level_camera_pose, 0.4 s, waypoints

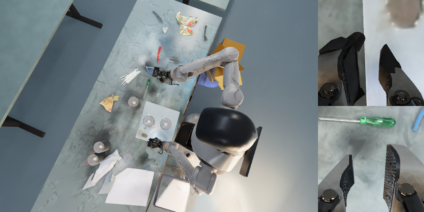R -16 1139 407, -66 74 15, 23 0 97, 26. L -95 1403 -95, -80 57 19, 31 11 95, 11. Camera 1424, -1 99 16, 100 1 0
R496785352434574515523500597026 L476851226420557519531511595011

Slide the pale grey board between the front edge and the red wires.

L479850232422559522533508594009
